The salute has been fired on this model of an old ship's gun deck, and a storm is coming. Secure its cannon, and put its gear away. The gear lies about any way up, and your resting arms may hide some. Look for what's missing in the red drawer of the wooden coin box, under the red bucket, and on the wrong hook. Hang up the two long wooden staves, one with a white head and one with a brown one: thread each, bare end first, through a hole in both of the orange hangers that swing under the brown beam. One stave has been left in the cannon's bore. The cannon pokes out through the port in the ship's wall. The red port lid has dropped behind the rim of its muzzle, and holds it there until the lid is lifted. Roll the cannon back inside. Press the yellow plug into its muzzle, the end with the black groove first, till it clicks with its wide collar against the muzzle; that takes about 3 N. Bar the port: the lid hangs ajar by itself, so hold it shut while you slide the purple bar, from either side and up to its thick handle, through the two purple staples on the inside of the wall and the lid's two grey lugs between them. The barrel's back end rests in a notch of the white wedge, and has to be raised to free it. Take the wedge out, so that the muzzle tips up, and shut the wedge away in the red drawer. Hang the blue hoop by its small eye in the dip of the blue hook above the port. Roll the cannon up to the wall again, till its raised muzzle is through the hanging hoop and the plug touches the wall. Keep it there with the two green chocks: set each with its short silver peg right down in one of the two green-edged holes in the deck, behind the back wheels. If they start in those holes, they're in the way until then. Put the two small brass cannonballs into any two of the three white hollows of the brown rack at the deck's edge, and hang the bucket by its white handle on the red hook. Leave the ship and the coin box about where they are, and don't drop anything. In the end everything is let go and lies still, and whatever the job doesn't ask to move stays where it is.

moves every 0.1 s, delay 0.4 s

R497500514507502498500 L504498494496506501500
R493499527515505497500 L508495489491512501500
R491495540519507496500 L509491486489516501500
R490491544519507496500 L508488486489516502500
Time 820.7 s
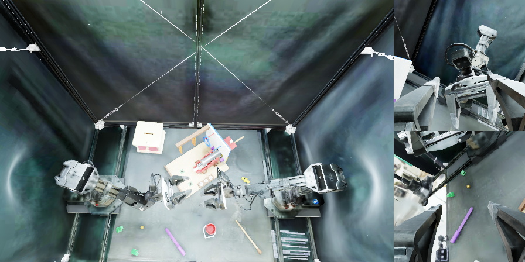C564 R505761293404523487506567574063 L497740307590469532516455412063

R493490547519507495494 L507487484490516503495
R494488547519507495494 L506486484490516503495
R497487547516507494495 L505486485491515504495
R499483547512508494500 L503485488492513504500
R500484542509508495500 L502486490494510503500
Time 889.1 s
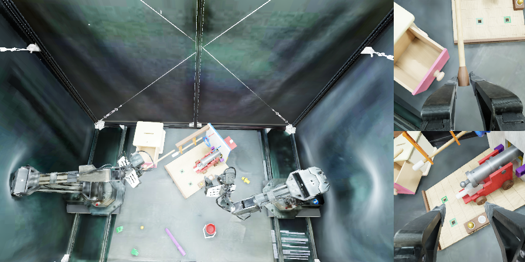C564 R518774325459548578589539523053 L439774331550580534557499418014

R487500514518486493500 L506501501
R489500512516488494500 L506501502
R492501508513490495500 L504500501
R496501505509494497500 L503499501
R497501504507495498505
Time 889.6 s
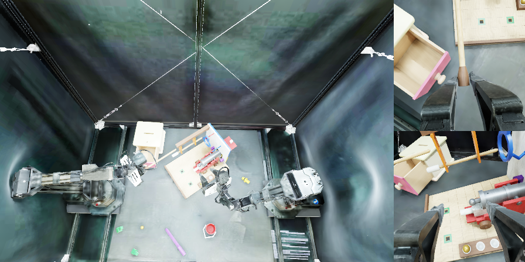C564 R511774332445529578583520552057 L441775332549580534557500418014

R496500505507495497505
R496501507508495497500
R496500507508494497500
R497501506508495497500
R499500504505497499500
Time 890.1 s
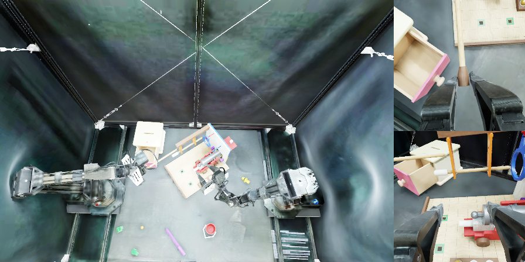C564 R508774335437521575578508562061 L442775332548581533557499418014

R501500501503499499500
R502500501
R503500501
R503500501
R502499500
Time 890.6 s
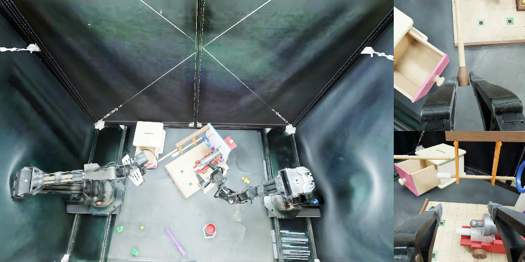C564 R506774337434517573574501567061 L442775332549581533557499418014

R502499500
hold
hold
hold
hold
hold
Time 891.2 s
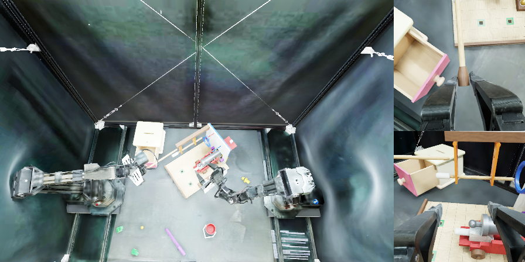C564 R507775337434517573574500567061 L442775332549581533557499418014

L502500502
L505499503500501499490
L507497505
L505497503
L502499501
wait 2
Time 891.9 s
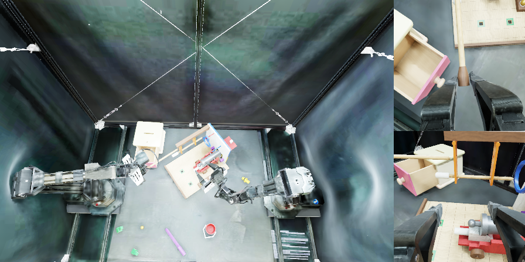C564 R507775337434517573574499567061 L443775333549581533556499417014

hold
L501499500
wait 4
R495501514500507501500
R491504529501514501500
R491505526500512500500
R492506532500515500500
R489507536501517500500
R491506528501513501500
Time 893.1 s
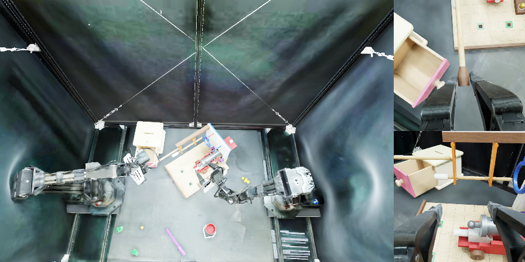C564 R505774340438516577578500563061 L444774334549580533557499418014

R492506531500515501500
R489506535501517501500
R491505528501514501500
R492505530500513501500
R489505532500514501500
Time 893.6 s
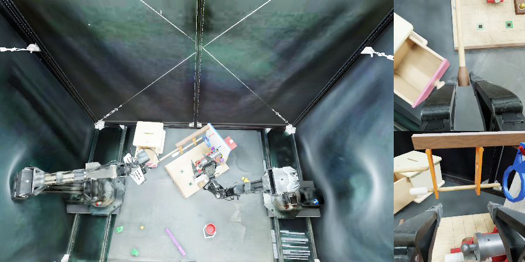C564 R502776352455515588589500546061 L444774334549580533557499418014

R491503526500510500500
R491502522500506501500 L501500501
R489500519
R487500521 L502499502
R487500521 L503499503
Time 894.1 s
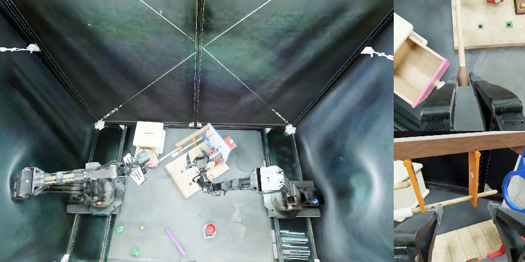C564 R498778364473514595596500527061 L444774334549581533557499418014

R490500517 L502500503
R493501510 L503500503
R495500506 L504500504
R496500504 L506499505
R497499504 L507499505500500499490
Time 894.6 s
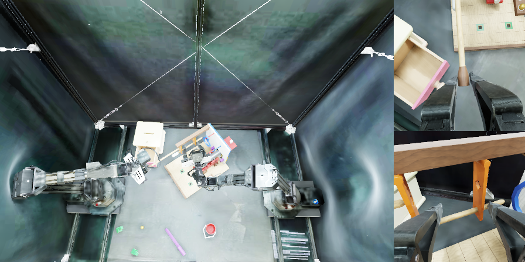C564 R494778370475514596597500525061 L445774334549581533556499417014

R497500504 L507499506
R497499504 L507499506
R498500503 L507499506
R499499502 L505499504
L502499502
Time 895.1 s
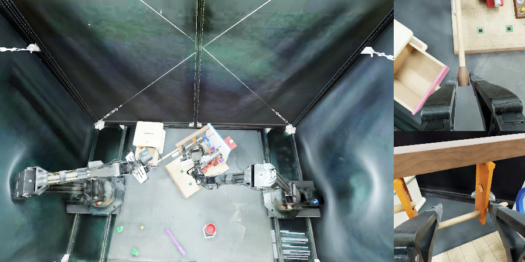C564 R494778371475514596597500525061 L447774336550580533556499417014

L500499500
hold
hold
hold
hold
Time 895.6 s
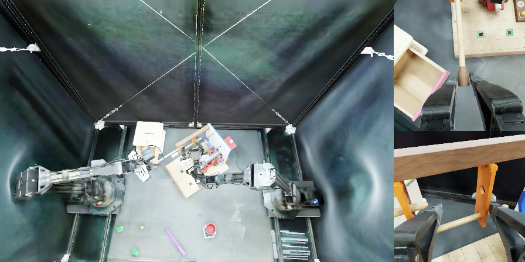C564 R493778372475514596597501525061 L449774337550580533556499417014

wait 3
L509499506500500500507
L517499512500500499500
L515498512
L514499511
L515499511
L514500511
L512500510
L511500508
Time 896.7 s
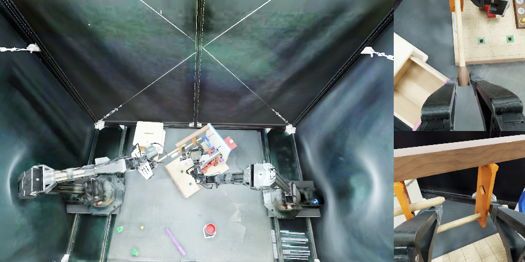C564 R493778372475514596597501525061 L453774340550580533556499417015

L509499507
L508499506
L507499506
L507500506
L504500503
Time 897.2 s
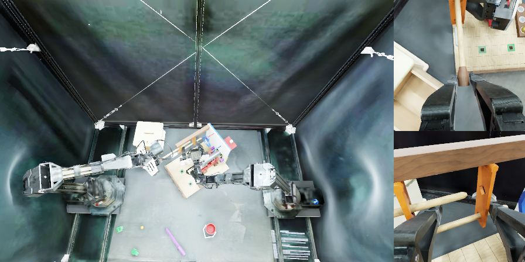C564 R493778372475514596597501525061 L458774344550580533556499417015

L501500500500500501500
hold
hold
hold
hold
